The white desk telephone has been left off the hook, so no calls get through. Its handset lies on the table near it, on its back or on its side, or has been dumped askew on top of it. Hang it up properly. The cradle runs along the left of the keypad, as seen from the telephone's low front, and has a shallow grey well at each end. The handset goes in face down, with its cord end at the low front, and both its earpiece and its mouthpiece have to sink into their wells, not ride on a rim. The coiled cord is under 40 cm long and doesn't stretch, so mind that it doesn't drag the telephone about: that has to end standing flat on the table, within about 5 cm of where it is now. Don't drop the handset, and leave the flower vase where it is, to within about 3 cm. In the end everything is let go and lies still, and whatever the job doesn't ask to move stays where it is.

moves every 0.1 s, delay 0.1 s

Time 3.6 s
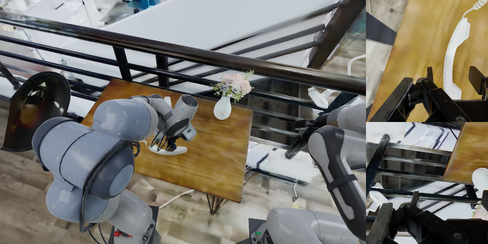C556 R620669357504588547401499512088e591627210 L479735375468595497496502600055e447599298

L504508507501513507500
L505506506501510505500
L505503506501507503500
L504500507501504501500
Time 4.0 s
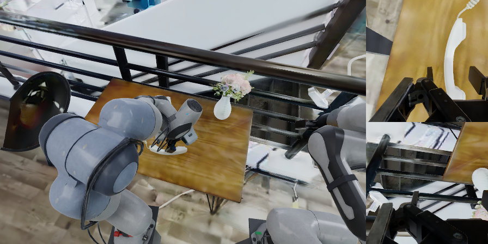C556 R620669357504588547401499512088e591627210 L479737375463593500505502600055e449600300

L503498508
L503497508
L503498508
L502498506
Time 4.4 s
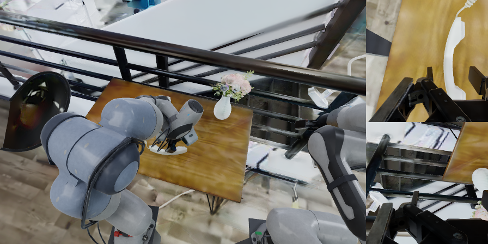C556 R620669357504588547401499512088e591627210 L480737376463593501506501600055e450600301

L502500504
L501501502
hold
hold
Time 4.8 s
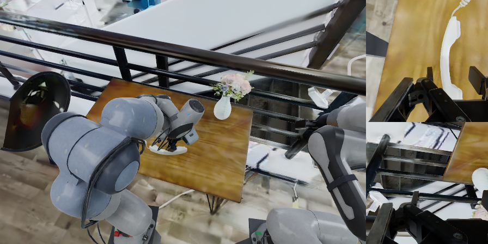C556 R620669357504588547401499512088e591627210 L480737377463593502507501600055e450600301

hold
hold
hold
hold
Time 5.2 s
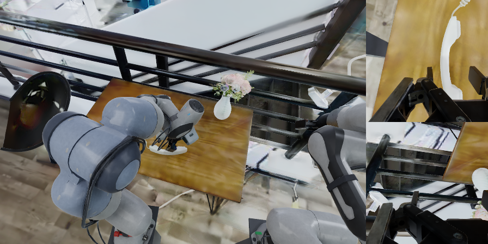C556 R620669357504588547401499512088e591627210 L480737377463593502507501600055e450600302

hold
L501514500502499501500
L503529501504499501500
L503539500505498501500
L499546497504497501500
L495544495502497501500
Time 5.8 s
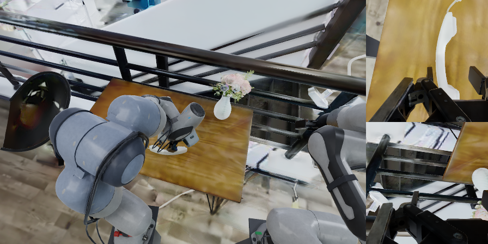C556 R620669357504588547401499512088e591627210 L481744379462592507508496600055e453601307

L493538496501497501500
L491530497501497500500
L492522498501497500500
L493513499502497499500
